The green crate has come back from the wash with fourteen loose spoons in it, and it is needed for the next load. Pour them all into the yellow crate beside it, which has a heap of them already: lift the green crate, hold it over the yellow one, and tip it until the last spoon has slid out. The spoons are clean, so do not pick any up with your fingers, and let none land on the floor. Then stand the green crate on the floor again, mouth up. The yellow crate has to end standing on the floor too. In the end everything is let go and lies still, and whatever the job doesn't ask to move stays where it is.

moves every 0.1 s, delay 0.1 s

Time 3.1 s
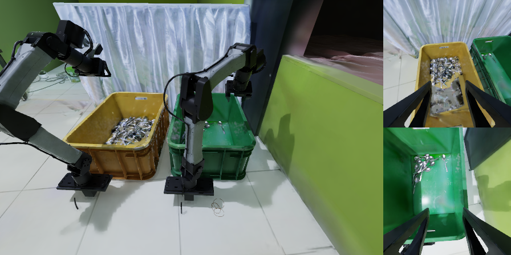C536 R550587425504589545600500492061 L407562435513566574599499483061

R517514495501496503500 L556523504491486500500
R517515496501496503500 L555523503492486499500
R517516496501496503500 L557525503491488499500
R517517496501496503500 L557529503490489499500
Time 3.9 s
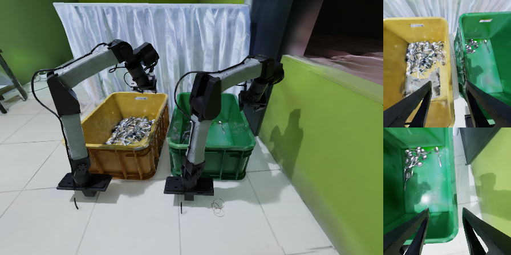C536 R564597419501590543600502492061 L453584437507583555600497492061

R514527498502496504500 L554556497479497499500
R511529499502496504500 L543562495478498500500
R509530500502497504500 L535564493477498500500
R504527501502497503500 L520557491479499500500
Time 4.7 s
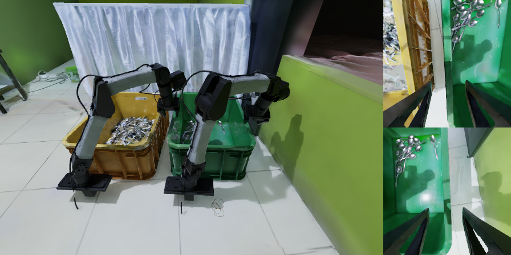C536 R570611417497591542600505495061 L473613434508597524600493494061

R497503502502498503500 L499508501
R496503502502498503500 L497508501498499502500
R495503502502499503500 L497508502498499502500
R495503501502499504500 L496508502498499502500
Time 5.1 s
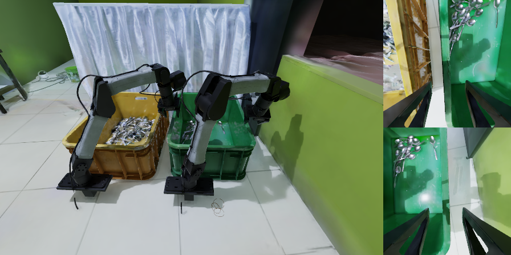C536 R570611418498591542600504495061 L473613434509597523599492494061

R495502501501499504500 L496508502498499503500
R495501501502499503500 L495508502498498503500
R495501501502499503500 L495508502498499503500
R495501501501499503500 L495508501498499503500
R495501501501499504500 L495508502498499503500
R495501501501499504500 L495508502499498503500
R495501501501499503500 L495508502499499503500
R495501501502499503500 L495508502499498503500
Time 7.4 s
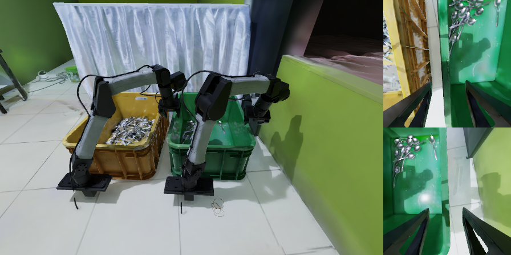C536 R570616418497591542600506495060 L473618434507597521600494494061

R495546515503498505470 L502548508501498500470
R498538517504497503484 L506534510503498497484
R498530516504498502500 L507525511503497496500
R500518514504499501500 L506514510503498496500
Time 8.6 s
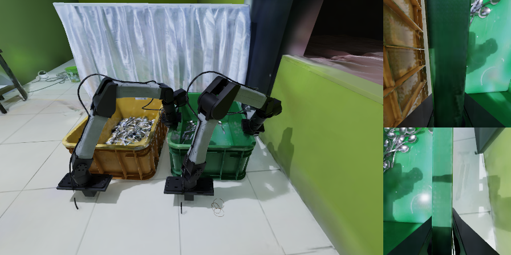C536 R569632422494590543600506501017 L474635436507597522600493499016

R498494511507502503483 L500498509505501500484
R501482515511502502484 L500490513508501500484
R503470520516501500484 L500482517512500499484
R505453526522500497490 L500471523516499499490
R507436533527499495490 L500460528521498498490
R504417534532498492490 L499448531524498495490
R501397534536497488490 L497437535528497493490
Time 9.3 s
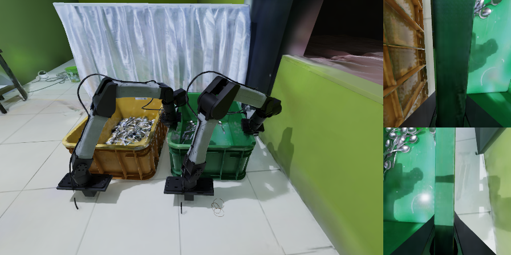C536 R569632422494590543600507499016 L474635436507597522600494498016

R497381531538496484490 L496428535531497489490
R494367529541495481490 L495419535533496486490
R491364529541494480490 L493415536534494486490
R490367530542493481490 L493415537534494487490
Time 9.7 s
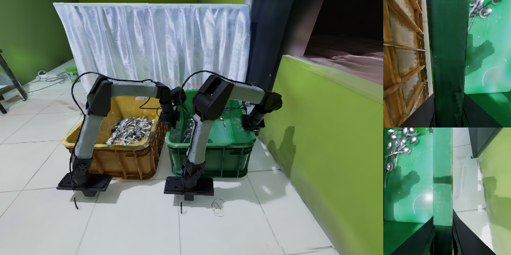C536 R567620420500588547600501497016 L473630435513596526599488496016

R491379532541492482490 L494421538533493488490
R492388534540490483490 L494427538532492489490
R493399536538490485490 L494433538531491491490
R495405537538490486490 L495437539530491492490
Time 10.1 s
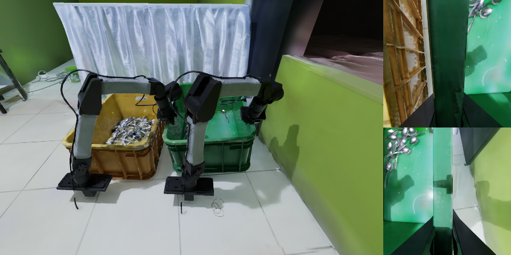C536 R566611418505586550600496497016 L472625435518594530598483494016

R495409537537490486490 L495439539529491493490
R495410537537490486490 L495439539529491493490
R495411537537490487490 L495439539529491493490
R495410537537490486490 L495439539529491493490
R495410537537490486490 L495439539529491493490
R495411537537490487490 L495439539529491493490
R495411537537490486490 L495440539529491493490
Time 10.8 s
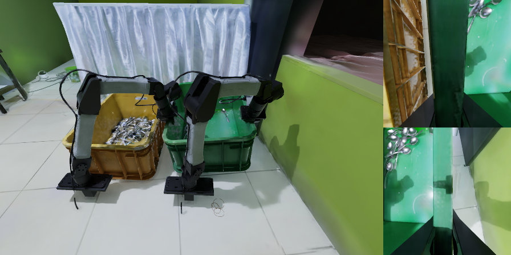C536 R566610418505586551600496497016 L472625435518594530598483494016

R496412537537490486490 L496442538528491493490
R497414535535490486490 L498446537527492493490
R499417534533491486490 L500452535525492493490
R501420533532491486490 L502455534523493493490
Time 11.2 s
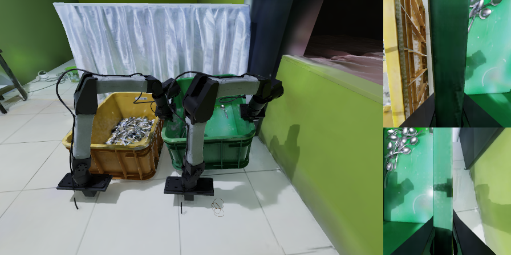C536 R565608420504584554600497497016 L471621436518592535598483494016

R501421532532491486490 L502457534523493493490
R501421532532491486490 L502457534523493493490
R501421532532491486490 L502457534523493493490
R497409530534491483490 L500451533525492491490
R494398527536491481490 L499445533526492489490
R487380524539490478490 L497439531529491487490
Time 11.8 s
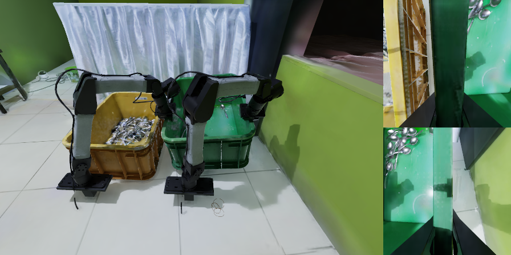C536 R564607419504584554600497497016 L470620436519591536598482494016

R483366521542489475490 L496434530530491485490
R479356519544488472490 L496432529532490483490
R475353517545486471490 L495432528532489484490
R471355516545485471490 L493435526532488484490
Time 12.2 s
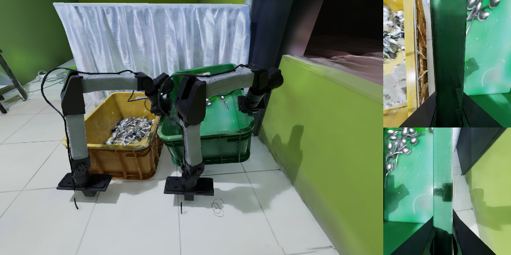C536 R560590417512578561599487497016 L468611435527585545596474492016

R467358515544484471490 L491439524531487485490
R462360513544482471490 L489442522530486486490
R458361511544481471490 L487443520529485487490
R454362510544480470490 L485442521530484487490
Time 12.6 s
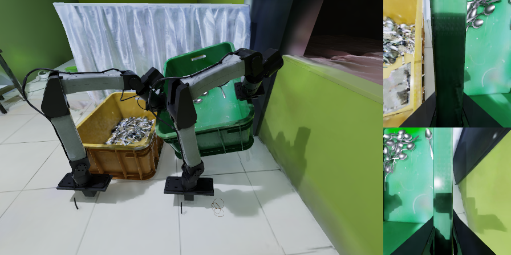C536 R555572414519568571597477497016 L465601432535576555593464491016

R449362510544478470490 L482441522530483487490
R445362511544477470490 L480438523531482487490
R442363510544475470490 L478436523531481487490
R437365511544473470490 L475433524532479487490
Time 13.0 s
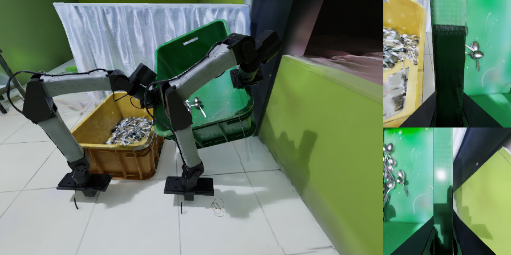C536 R549555412522555580594466498016 L462591431540563567589455489016

R433366510543472469490 L472432524532477486490
R430369512542471469490 L468431525532476486490
R426371511541470469490 L465429526531475486490
R427378511539471470490 L465431526530475487490
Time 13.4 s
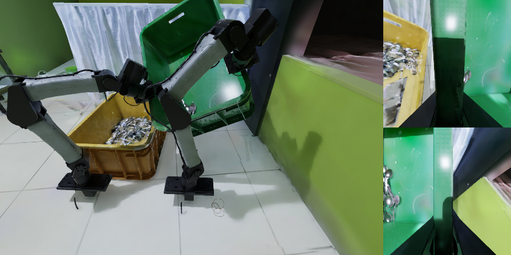C536 R541537414519538590590457499016 L456579432539546580585448488016

R429383510537472470490 L465435526528476488490
R430389508535474471490 L466440525525477488490
R431394504534476471490 L467443524523478488490
R431397501533478472490 L467445523522479489490
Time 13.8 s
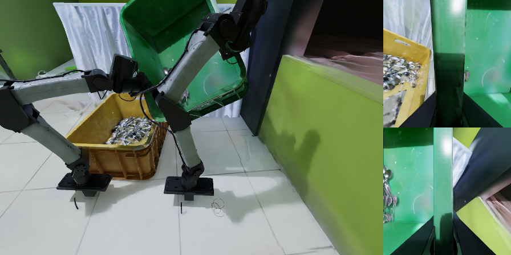C536 R533523420511522597588452501016 L449567435532530590583445489016

R430399497533480472490 L466447522521480488490
R428399494534481472490 L464447521520480488490
R427399490535482473490 L461446520520481488490
R424396487538481475490 L456443519521481488490
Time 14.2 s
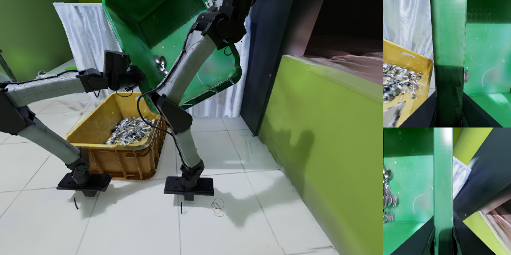C536 R526515426502511599586449504016 L442559438524519595582444490016

R421393482541481476490 L453440518521481488490
R417391480543479478490 L445436515522480488490
R414390477545477481490 L440434513522479488490
R413393478546475484490 L436438509522478489490
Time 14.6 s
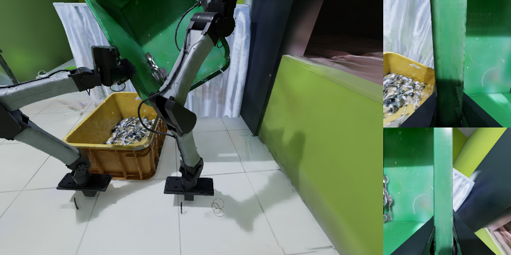C536 R514507435490501600585448509016 L429551442513509599583445494016

R414394477547474487490 L434440506522478489490
R413399479546472489490 L431448502521477489490
R415404480545470492490 L431454498520477490490
R416408480545469494490 L434463495520476490490
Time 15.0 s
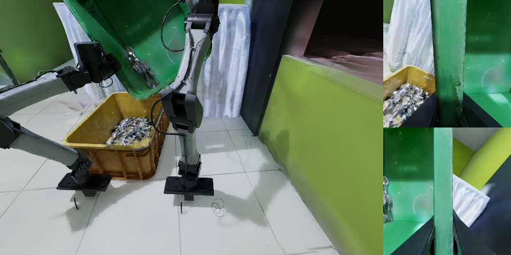C536 R495505451470494595583449523016 L409547443492503600584447508016

R419411479545470496490 L438468493520477490490
R430409469546473498490 L449469494521480491490
R442407459546477500490 L458467495522484492490
R456401447547481502490 L470463498524489493490
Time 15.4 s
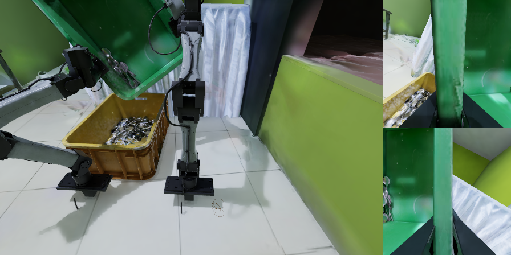C536 R473509467449492586576449541016 L391551441470500595581447525016

R465397438548483503490 L477459500525492493490
R473395432549485504490 L482456500526495494490
R477394429548486505490 L483455500527496495490
R480394425548487505490 L485455500527497495490
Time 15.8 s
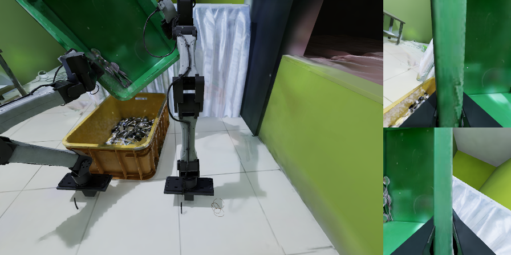C536 R465509472442487581573447544016 L384552442463495593579445529016

R482395424548488505490 L486454500527498496490
R485396422548488506490 L488454500527499496490
R486397420547489506490 L488453500527499497490
R488398419547489506490 L489453499528500497490
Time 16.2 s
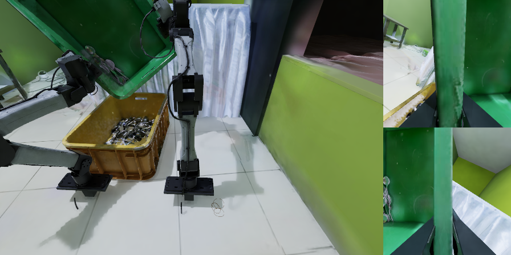C536 R460507474439481577571445543016 L380552443459488591578444528016

R490399418547489507490 L490453499528500498490
R492400417547489507490 L491453499528501498490
R494401416547490507490 L492452499528501499490
R495402416546490507490 L493452499528502499490
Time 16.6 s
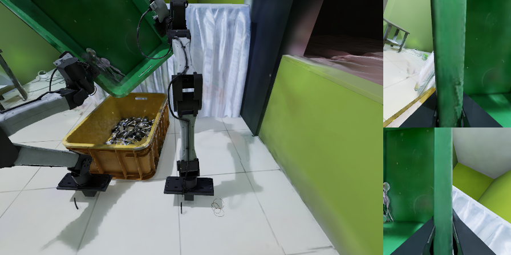C536 R456505474437476574571442541016 L377551444457482588578443526016

R497402415546491508490 L494451499528502499490
R498403414546491508490 L494451498528503499490
R499405413546491508490 L494451498528503500490
R499405412546491508490 L495451497528503500490
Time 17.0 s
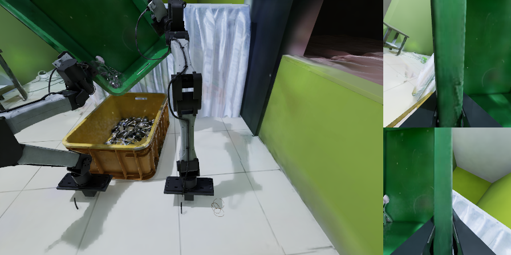C536 R454503474437471572571441538016 L374549445456476587578443524016

R500405411546491508490 L495451496529503500490
R500405410546491508490 L495450494529503500490
R500405408546491508490 L495449493529503501490
R501406408546491508490 L496449493529503501490
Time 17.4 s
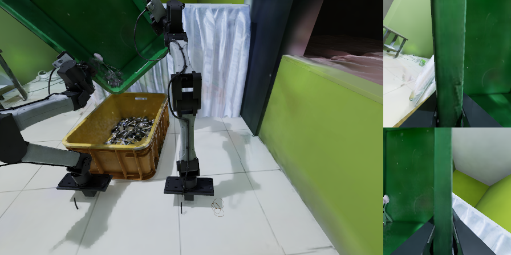C536 R452502474437466570572440536016 L372548447456471585579443522016

R502407407545492508490 L496449492529503501490
R503409407545492508490 L496450492529503502490
R502411407545492508490 L496450491529504502490
R503411407545492508490 L496450491529504502490
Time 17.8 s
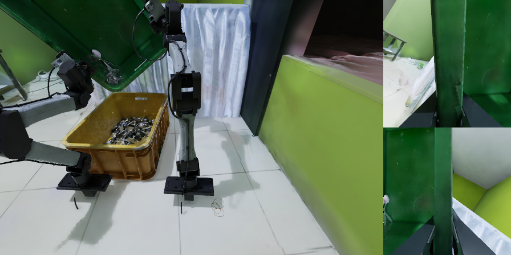C536 R451500473437461568573440533016 L370546449456466583580443519016

R503412406545492508490 L496450490529504502490
R504412405545492508490 L496449490530504503490
R504413405545492508490 L496449490530504503490
R505415406545493508490 L496449490530504504490
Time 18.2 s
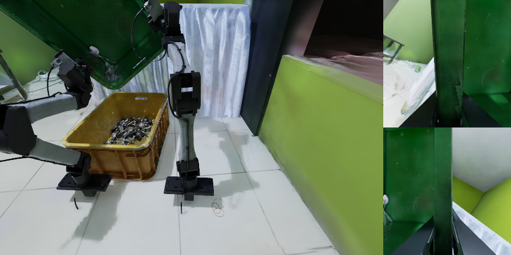C536 R450498472438456565574439529016 L368544451457460581581443515016

R505417406545493509490 L496448489530504504490
R506419408544493509490 L495448491530504505490
R506421410544494510490 L495447493530504506490
R507423414544496512490 L493444500531505508490
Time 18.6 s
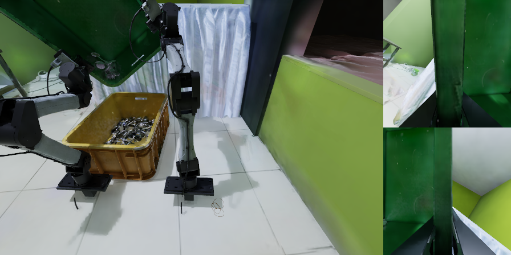C536 R448496471439451562574438524016 L366543454458454578582443511016

R508426419544497514490 L491439506531506511490
R510423417545498515490 L491431506532506512490
R512421414545498516490 L492424501533506513490
R514421410543497514490 L497430489531504511490
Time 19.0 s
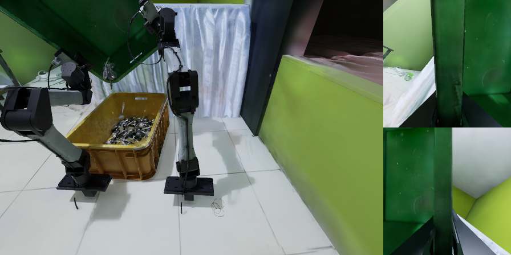C536 R446496474444443561578440517016 L361540464463446576585447503016

R514422406541496512490 L501436479529503509490
R514425406539495510490 L504443472527502507490
R515427409538495509490 L505447472525502506490
R516431412536495508490 L507451476523503506490
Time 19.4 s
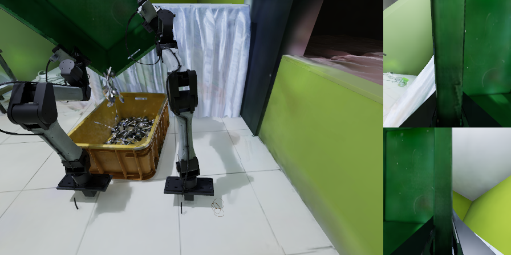C536 R445493472445438556580441513016 L359535464464440572586449500016

R517434416533496508490 L508455479521504505490
R516437419532497508490 L509458482519504505490
R516438421531497507490 L509461484518505505490
R516439422530497507490 L509462484518505505490
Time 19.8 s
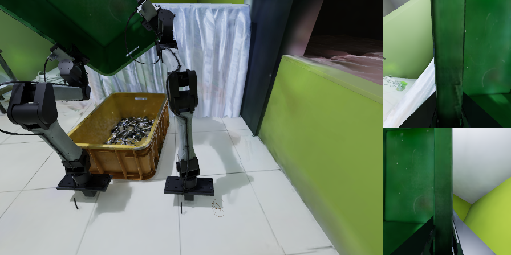C536 R445492470445435553580442512016 L359533462464438569586450500016

R516439422530497507490 L509462484518505505490
R516439422530497507490 L509462484518505505490
R516439422530497507490 L509462484518505505490
R516439422530497507490 L509462485518505505490
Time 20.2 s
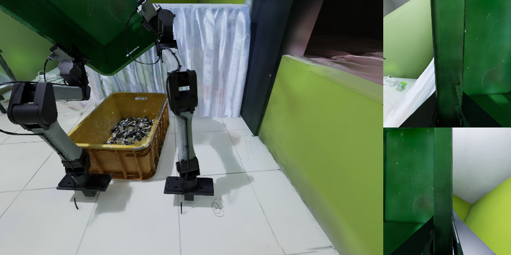C536 R445492470445435553580442512016 L359533462464438569586450500016

R516440423530497507490 L509462485518505505490
R516443426528498507490 L508464485517505505490
R515449432526497507490 L508470486514505504490
R514456441523497506490 L508478491511504504490
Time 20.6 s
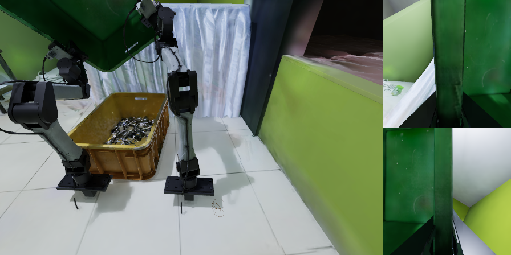C536 R446486463446431547581441506016 L359527459465431563587450495016

R514463451519497506490 L507485496508504504490
R514469459516498506490 L507490501504504504490
R514473464514498506490 L507493505502505504490
R515474468512498506490 L508495507501505504490
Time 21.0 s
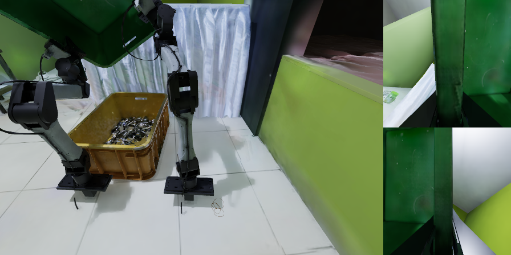C536 R445483459445428542581441504016 L359524456464427559587451493016

R515475469512498506490 L508495508500505504490
R515475469512498506490 L508495508500505504490
R514477470509498504490 L512504503497505502490
R514479472506497501490 L517513499493505499490
R515482475501496498490 L525524494487506497490
R514486480496495496490 L531534492481506495490
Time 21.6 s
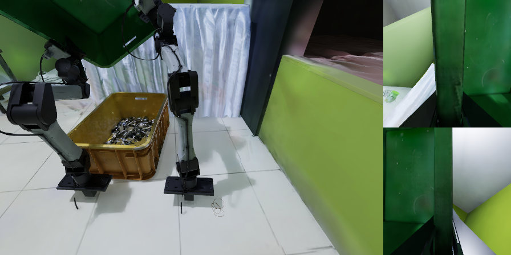C536 R446482458443430543579439506016 L361526453462430560586448495016

R515490486493496495490 L536538497476507494490
R516493492491497496490 L539539504472509494490
R517496496489498497490 L541538509471510495490
R518499500488499498490 L541537512470511496490
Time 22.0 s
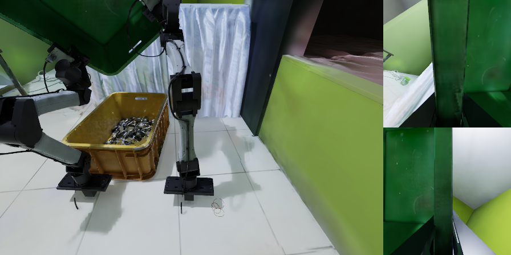C536 R451483459437442552573434515016 L370533447458448574580441504016

R519499497488501498490 L541534511471511497490
R521496493490501499490 L542527509473511498490
R525487481494503500490 L544515507477512498490
R528476468498503501490 L544504504481513499490
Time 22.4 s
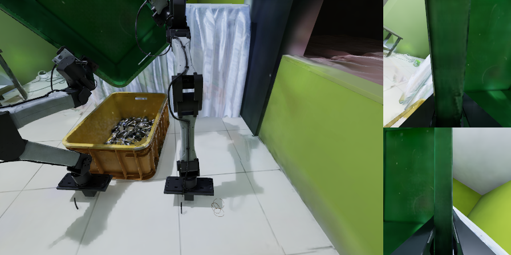C536 R459495468438463569571436530016 L380545446460475588577439518016

R531464452504505502490 L545492502486514499490
R533454438508506502490 L546484501491516499490
R536444426514508501490 L549478503495518499490
R538438419518510500490 L553476507498519498490
